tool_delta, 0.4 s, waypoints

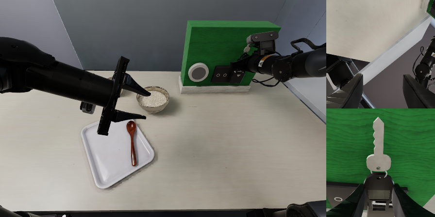R 332 258 528, 1 36 93, 100 -9 2, 31. L -47 226 234, 84 52 16, 23 -60 77, 47. Camera 459, 1 71 70, 100 -2 0

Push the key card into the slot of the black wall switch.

R506506512500501499469 L500500500500500500501
